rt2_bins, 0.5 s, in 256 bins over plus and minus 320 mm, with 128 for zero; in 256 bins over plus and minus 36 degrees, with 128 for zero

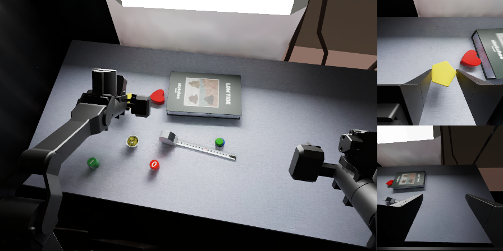R 354 -249 283, 75 0 -66, 0 -100 -1, 86. L 525 268 65, 65 2 -76, 2 -100 -1, 42. Camera 149 6 745, 42 7 -90, 16 -99 0

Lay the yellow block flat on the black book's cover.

0 128 128 128 128 128 128 0 146 74 132 129 128 83 164
